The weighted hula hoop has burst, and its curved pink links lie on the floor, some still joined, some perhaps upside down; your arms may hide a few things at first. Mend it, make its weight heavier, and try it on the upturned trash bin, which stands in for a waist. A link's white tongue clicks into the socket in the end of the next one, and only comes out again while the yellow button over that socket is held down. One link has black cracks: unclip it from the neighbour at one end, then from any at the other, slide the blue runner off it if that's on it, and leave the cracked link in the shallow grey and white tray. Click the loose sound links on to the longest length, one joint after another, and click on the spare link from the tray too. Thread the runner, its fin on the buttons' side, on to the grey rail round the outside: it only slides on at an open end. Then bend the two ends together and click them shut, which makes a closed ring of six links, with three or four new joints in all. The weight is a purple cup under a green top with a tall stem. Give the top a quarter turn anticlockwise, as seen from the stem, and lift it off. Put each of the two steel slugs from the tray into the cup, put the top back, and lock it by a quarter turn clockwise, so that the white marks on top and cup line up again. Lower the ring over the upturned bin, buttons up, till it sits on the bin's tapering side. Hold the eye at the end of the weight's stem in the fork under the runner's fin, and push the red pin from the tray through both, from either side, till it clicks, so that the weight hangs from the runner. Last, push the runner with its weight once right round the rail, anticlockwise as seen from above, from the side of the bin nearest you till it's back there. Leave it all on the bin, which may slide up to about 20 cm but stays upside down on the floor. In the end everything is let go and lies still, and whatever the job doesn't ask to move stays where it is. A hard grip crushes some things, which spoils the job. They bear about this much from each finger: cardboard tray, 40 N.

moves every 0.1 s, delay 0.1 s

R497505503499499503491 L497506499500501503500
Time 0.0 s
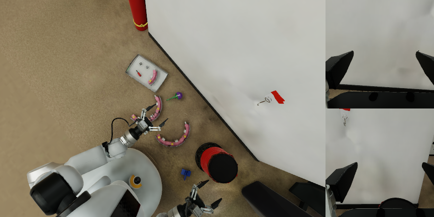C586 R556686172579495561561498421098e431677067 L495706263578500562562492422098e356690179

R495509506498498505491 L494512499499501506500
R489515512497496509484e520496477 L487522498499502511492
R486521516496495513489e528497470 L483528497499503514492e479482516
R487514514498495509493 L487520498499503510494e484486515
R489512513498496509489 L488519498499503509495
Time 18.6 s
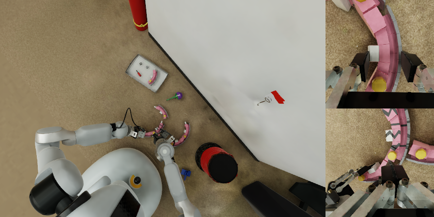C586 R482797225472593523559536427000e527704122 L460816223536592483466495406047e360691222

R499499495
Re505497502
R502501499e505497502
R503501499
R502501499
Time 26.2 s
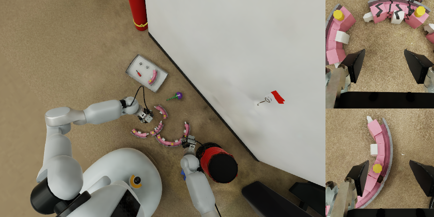C586 R542801221510591539597500476066e555678120 L474802252529592473437497422065e375689245

R494498503 L521501518500508500500
R495499502 L528498527500508499500
R495499502 L518499518500505500500
R495499502 L513501516500504500500
R496499502 L514501513500506500500
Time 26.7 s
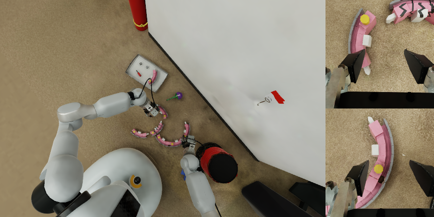C586 R541800222509591540597500476066e555678120 L483802261526592469428497431065e388691250

R498499501 L517499516500505500500
L514499512500504500500
L510500509500503500500
L507500506500503500500
Re502496504 L506500505
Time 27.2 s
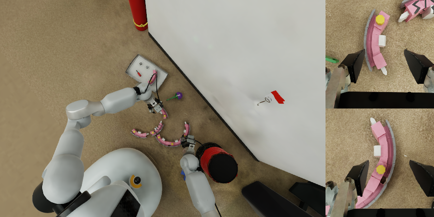C586 R541800222509591540597501477066e555678121 L489802267524592468424498435065e396692253

Re502496504 L506500504499502500500
L506500503499503500500
L506500504
L506500504500502499500
L505500503
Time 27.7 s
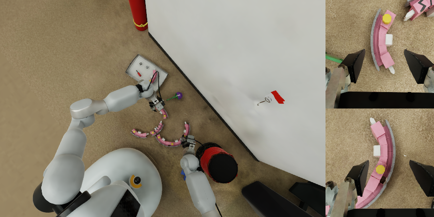C586 R541800222509591540597501477066e556677121 L492802270524591467422498438065e400692254

L503500501
L502500499
L501500498
L501500498
L501500498
L501500498
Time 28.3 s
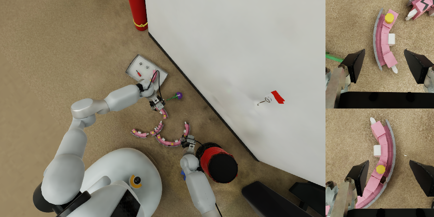C586 R541800222509591540597501477066e556677122 L492802271524591467421498438065e402692254

hold
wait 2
R500505502 L502504498
R499510505 L504509496
R500519507499499501500 L506518493
R501524507 L506522493
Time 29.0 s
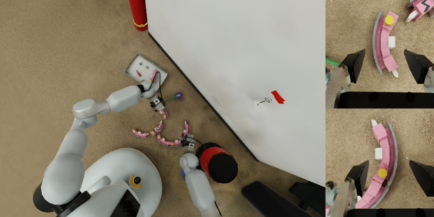C586 R540803225507591540597502478066e554679124 L494805269524591467421498439065e404694253

R505519504 L504517494
R504517502 L503514497
R503516503 L503513498
R502514503 L502513496
R503512501 L502510497501500501500
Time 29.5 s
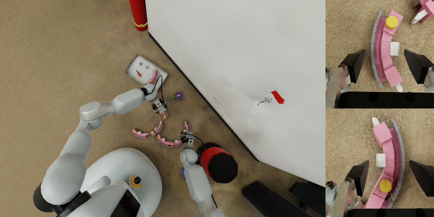C586 R540810228507591540597502478066e551682130 L496812266524591466421498439065e409696251

R503509500 L502507499
R502508500 L503505499
R501508501 L501506500
R501509501 L501507499
R501508500 L501506499
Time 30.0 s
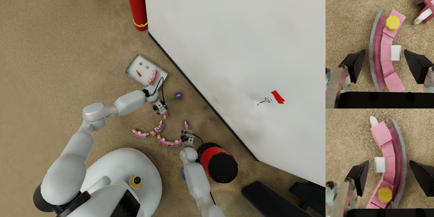C586 R541814229508591540597502478066e549684132 L497816265523592467421498439065e411697250

R502506499500500500478 L501504500500499500478
R501505499500500500478e496505497 L501503501500499500478
R501503498499500500461 L501502501500500499462
R499502498499500500472 L501501501500500499473
R500502498500500500475 L500501501500499500475
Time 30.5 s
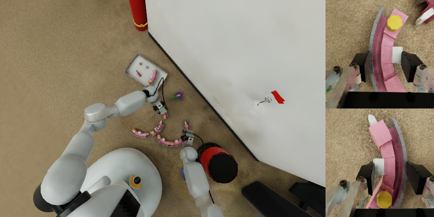C586 R541816230508592540597501478046e547686133 L497817264523591466421498439047e413698249

R500502498500500500475 L500501501501499500475
R500502498500500500475 L500501501501499500475
R500501498
R500501498 L498501501
R500501498 L498501501
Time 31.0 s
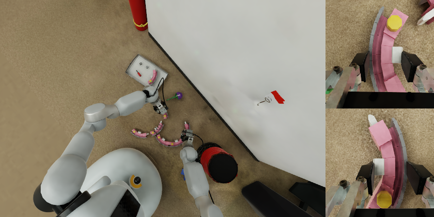C586 R541816230508591540597502478046e547686133 L498817264524591467421499439046e412698249

R500501498 L498501500
R500501498
R500501498
R500501498
R500501498
R500501498
R500501498
R500501498
R500501498
R500501498
R500501498
R500501498
R500501498
R500501498
R500501498
R500501498
R500501498
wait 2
R500500499 L499495500
R500499499 L499491500
R500497500 L505479500
R500496501501500499490 L513468499
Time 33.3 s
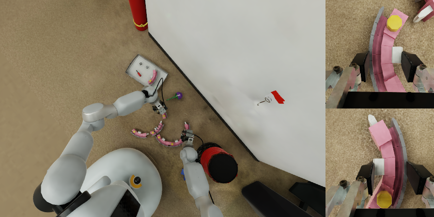C586 R541816229508591540597501478046e547686132 L496815264522592468422497438046e411697249

R500495503 L528471498499498498490
R499495505 L537480496499497499490
R499495507 L533487495500498498490
R500495507 L533494497500498498490
R500495506 L535500498500496500490
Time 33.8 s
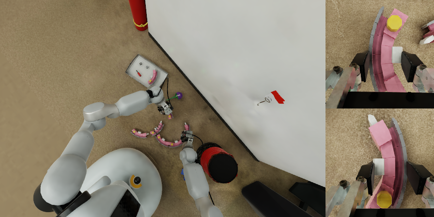C586 R541816228509591540597501477046e548686131 L507808264524592469425497434046e415697250

R500495506 L544500496500496499490
R501496506 L530499497
R502497505 L523500499499498499490
R501498504 L524500500500497500490
R501499502 L529498497500497499490
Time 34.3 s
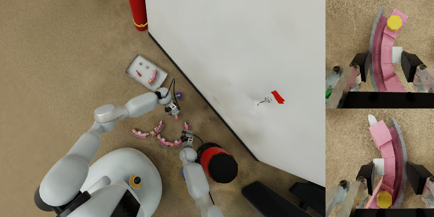C586 R541815229508591540597501478046e548686131 L521810263525592470429496429046e427698248

L525497497
L518498499
L514498500500499499490
L514497499
L513497499
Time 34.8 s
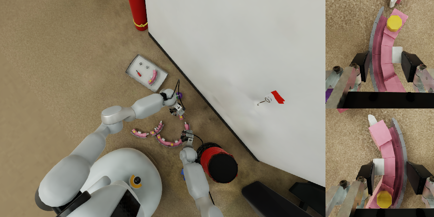C586 R541815229509591540597501478046e548686131 L527810262526592471431496428046e434698246

L515496499500499499490
L514496498
L513496498
L512496500
L510496500
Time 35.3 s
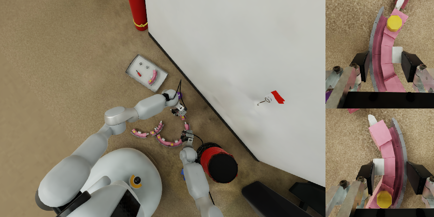C586 R541815229509591541597501478046e548686131 L531811262527592471432496426046e438697245

L507496499
L506495499
L507495499
L506496499
L505496499
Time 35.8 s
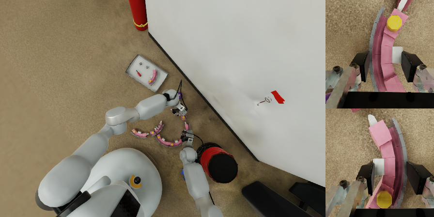C586 R541815229509591541597501478046e548686132 L531811262527592471432496426046e439697245

L505496499
L504497499
L502499499
hold
hold
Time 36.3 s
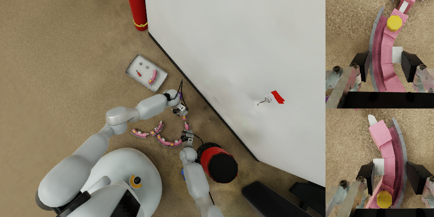C586 R541815230509591541597501478046e548686132 L533810261527592471432497427046e439697245

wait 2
L501504498500499500490
L502508495
L503513494501499500490
L501517495
L501513494
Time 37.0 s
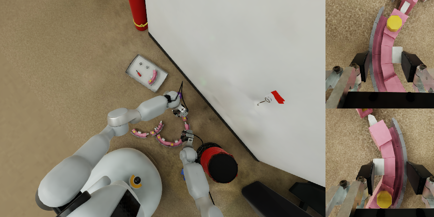C586 R541815230509591541597501478046e548686132 L534814259528592472433498426046e441697243

L501508495
L503503493
L503501491
L503501489
L503501488
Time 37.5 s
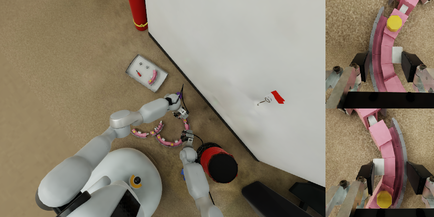C586 R541815229509591540597501478046e548686131 L535816255528592472433498426046e443698241

L504500488e496500502
L504500486e497500502
R498499501 L502500491
R499499501 L501500493
R498499501 L501500493
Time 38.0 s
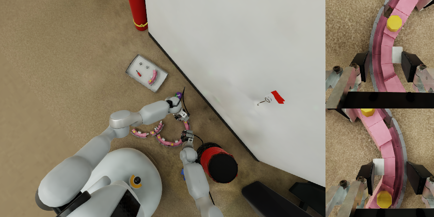C586 R542815229509591540597500478046e548686131 L536816252527592473433498426046e442698241

R498499502 L501500494
R498499502 L500500495
R498499502 L500501496
R498500502 L499500500
R499500502 L498500503
L498500503
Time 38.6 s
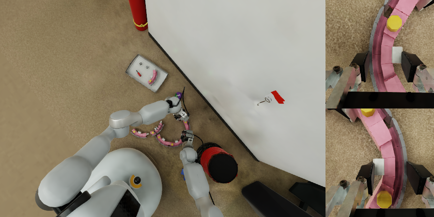C586 R541815229509591540597501478046e548686131 L536816253528592472433498426046e442698241

L498500505
L497500507
L497500509
R501500498 L497501508e500495507
R502501498 L497501509e500495508
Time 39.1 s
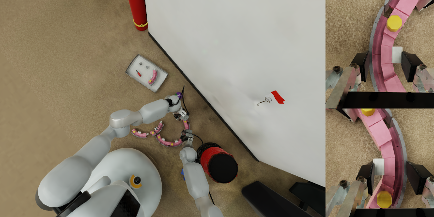C586 R541814230508591541597501478046e548686132 L536816253528592471433497426046e443698242

R501501497 L496501511
R501501497 L496501510
R501501497 L496501509
R501501497 L496501509
R501501498 L496501509
R501501498 L496501509
R501501498 L496501509
R501501498 L496501509
R501501498 L497502508
R501501498 L497502508
R501501498 L497501508
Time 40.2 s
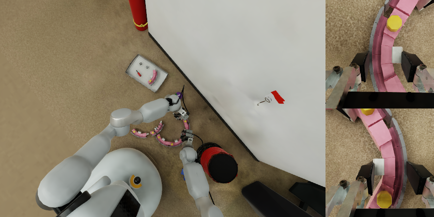C586 R541814230508591541597501478046e548686132 L536816254528591470432497427046e443696243

R501501498 L497501507
R501501498 L497501507
R501501498 L497502507
R501502497 L497502507
R501502497 L497502507
R501502497 L497502507
R501502497 L497502507
R501502497 L497502507
R501502497 L497502507
R501502497 L497502507
R501502497 L497501506
R501502497 L497501506
R501502497 L497502506
R501502497 L498502506
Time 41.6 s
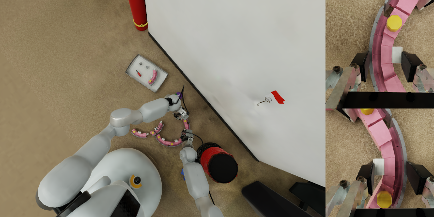C586 R541814231508591541597501478046e548685132 L535815254528591471432497426046e443696244

R501502497 L498502506
R501502497499500500514 L497502506501499500514
R501502497 L498501506
R501501498500500500496 L498501504501499500496
R498499502500500500491 L503499494499500500490
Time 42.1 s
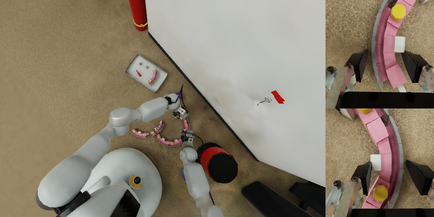C586 R542814229509591540597501478054e548685132 L534816258528592473433498425054e443696244

R498500502500500500492 L503499493499501500492
R498500502 L502500496
L501499498
L501499498
hold
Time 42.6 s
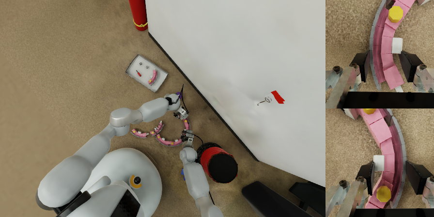C586 R542815230509591540597500478047e548686132 L535816256528592472433498426047e443696244

R500500501500500500519 L499501500500500500519
R500499501500500500519 L499501500500500500519
R500500500500500500513 L499501500500500500513
hold
hold
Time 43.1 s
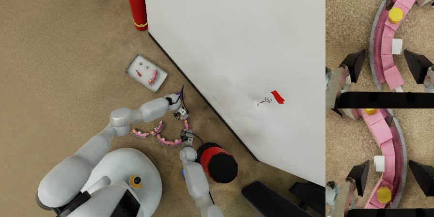C586 R541815230509591540597500478065e548685131 L535816256528592472433498426065e443696244

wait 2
R500498499 L499499501
R500496498 L499497501
R498486494 L495487505
R497477490 L492477508
R490473489499495499500 L488472516503503499500
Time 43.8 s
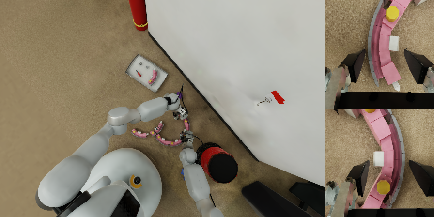C586 R541811227509591540597500477065e550684130 L533813257527592472433497426065e439696246

R483472489498491499500 L485472520506506498500
R477481491496487498500 L481482524509510498500
R476490492495484497500 L479491525511512499500
R483496496497489499500 L486497514507508499500
R483497496497489499500 L486498516507508499500
